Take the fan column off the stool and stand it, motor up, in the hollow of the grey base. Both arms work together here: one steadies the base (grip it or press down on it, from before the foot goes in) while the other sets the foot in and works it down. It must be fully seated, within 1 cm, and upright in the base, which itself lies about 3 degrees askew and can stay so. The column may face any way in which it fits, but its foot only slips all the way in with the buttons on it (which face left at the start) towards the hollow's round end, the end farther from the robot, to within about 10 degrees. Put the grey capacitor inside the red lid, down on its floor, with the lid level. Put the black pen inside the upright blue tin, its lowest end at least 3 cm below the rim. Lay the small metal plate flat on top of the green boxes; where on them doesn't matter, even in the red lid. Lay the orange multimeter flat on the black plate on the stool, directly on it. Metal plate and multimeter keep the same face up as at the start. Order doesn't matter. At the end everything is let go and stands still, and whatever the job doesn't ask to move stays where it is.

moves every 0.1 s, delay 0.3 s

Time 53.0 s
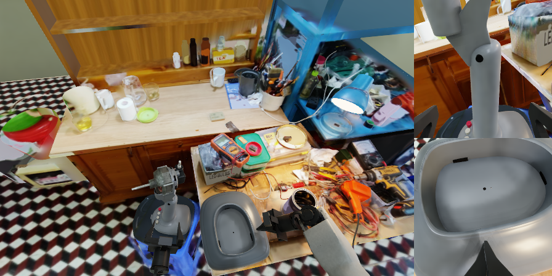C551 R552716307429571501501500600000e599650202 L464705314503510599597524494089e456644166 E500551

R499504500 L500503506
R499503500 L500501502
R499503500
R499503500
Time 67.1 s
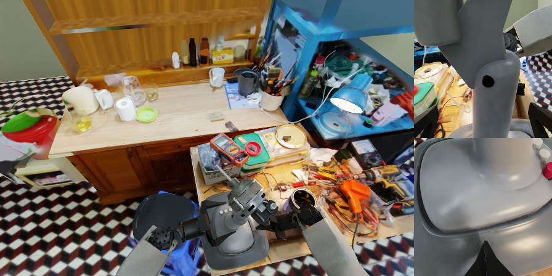C551 R551714308430571501501500600001e599650202 L519670305596504528526521406088e422645194 E500551

R520454489500498501534 L462485530505508517500
R519456488499498500524e531486490 L463484533505508517500
R518457489499498500533e535484492 L464485533505507518500
R521458490500498500523 L465485533505507518500
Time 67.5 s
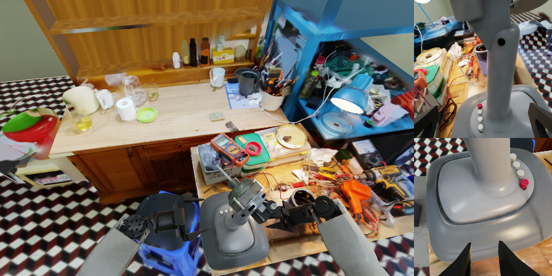C551 R558697308429571502501499600033e605647200 L500669309596521520514527405088e407638199 E500551

R517464491500499500525 L471487533505507517500
R511471491499499500515e528484495 L477487535505507517500
R505479491499498501513e528483498 L486489535505507517500
R508483493500497500507 L493489534505507516500
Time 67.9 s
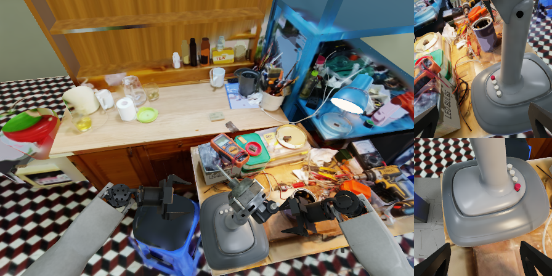C551 R566682306430571502502499600074e615643197 L487664321590543512496534406088e398633214 E500551

R507488496 L498490524504504510500
R501493496 L503490524504504509500
R498495495e515490501 L504497515502504507500
R498495495e517489502 L508495521502505509500
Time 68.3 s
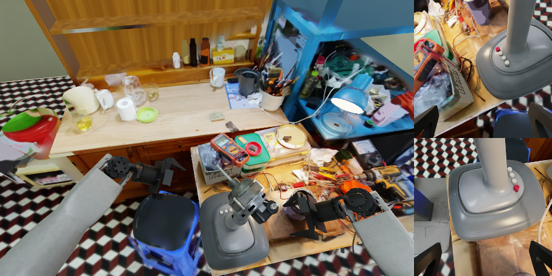C551 R569676304430572502501499600089e623638196 L481661333578562507479537409088e395629229 E500551

R502495495 L506494516502503507500
R503493498 L510492525504503509500
R498496498 L511496516502503507500
R498498498e511492502 L517494522503505509500
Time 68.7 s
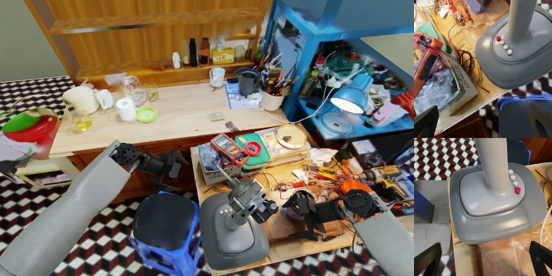C551 R568675303429571501501499600089e626637196 L483661338570571503469535412088e397628239 E500551

Re512492502 L514495516502504506500
R502498500 L519494524504504509500
R501498501 L515496517502503507500
L522494525503504510500
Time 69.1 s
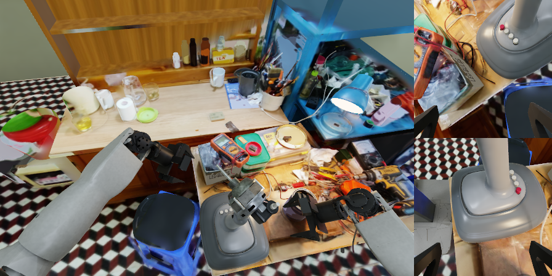C551 R568675303429570500499500600089e627636196 L487661345561579502460533415088e402628248 E500551

L530496529504506513500
L535494539505508516500
Re507494502 L541489539505508515500
Re507494502 L539489540505508516500
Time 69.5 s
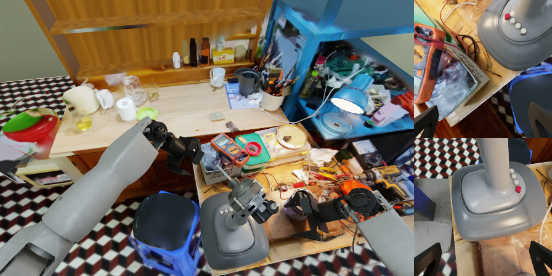C551 R569674303429571500500499600089e629635196 L493662352549587502451529418088e410627260 E500551

L538491540505508516500e543474551
L538491539505508515500e543470549
L538492540505508515500e549469546
L541492542505507516500e557469543
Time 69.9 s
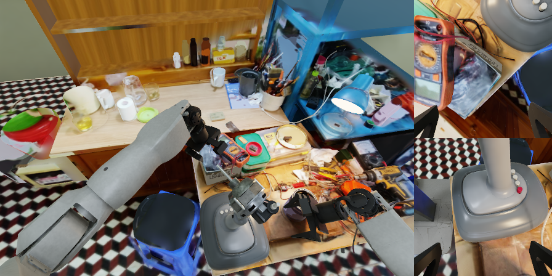C551 R569675302429571500499500600089e631634197 L507663365528596502437520425088e426622278 E500551

L541492533503504509500e552475532
L543493523502503503500
L531496514
L519500508
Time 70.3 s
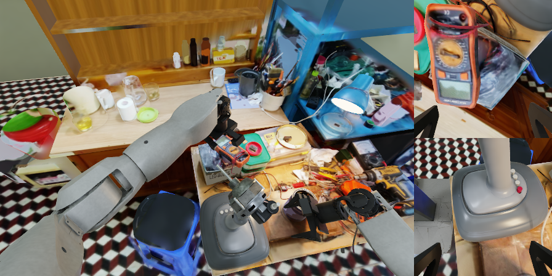C551 R569675302429571500500500600089e631633197 L519664379508600505428510432088e443613293 E500551

L505501505
L501499504
L500497503
L500497502
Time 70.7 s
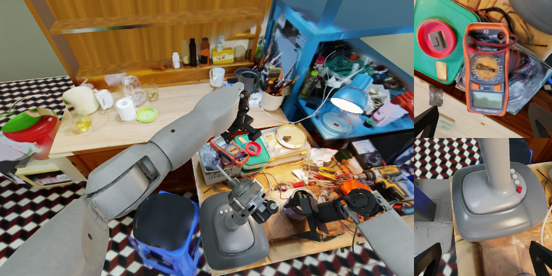C551 R569675302429571500500500600089e631633197 L531662383507600505426509434088e456609298 E500551

L500498502
L500498502
L501498501
hold
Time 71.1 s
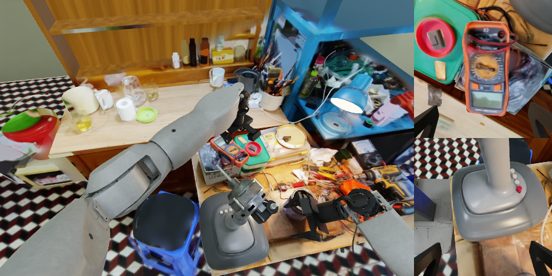C551 R569675302429571500500500600089e631634197 L531663383507600506426509433088e456609298 E500551

hold
R500506500e500506500 L500506500e500506500
R500513500e500513500 L500513500e500513500
R500519500e500519500 L500519500e500519500
R500522500e500522500 L500522500e500521500
R500523500e500522500 L500523499e500522500
R500522500e500523500 L500523499e500522500
R500522500e500523500 L500523499e501522500
R499522500e500523500 L500523500e501522500
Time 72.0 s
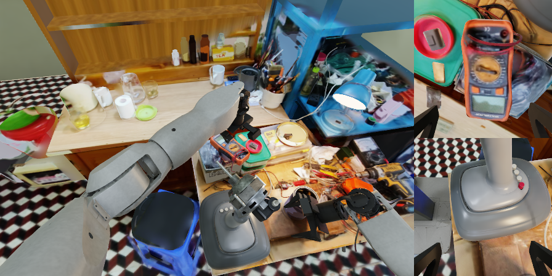C551 R568676304429571499499500600089e632634199 L530663385507600506426509433088e456609299 E500551

R499516500e500517500 L500516500e501516500
R500510500e500511500 L500510500e501510500
R500506500e500506500 L500506499e500506500
R500505499e500506500 L500505500e500505501
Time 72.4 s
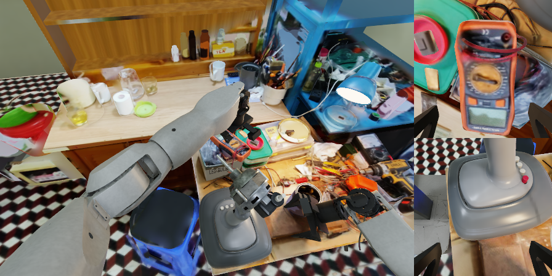C551 R566674306429571498497500600089e631633201 L526662386507600506427509432088e454608298 E500551

R499504500e500506500 L500505500e500505501
R499504500e501507500 L500505499e499506501
R499504500e501507500 L500505499e499507501
R500506499e501507500 L500505500e499506501
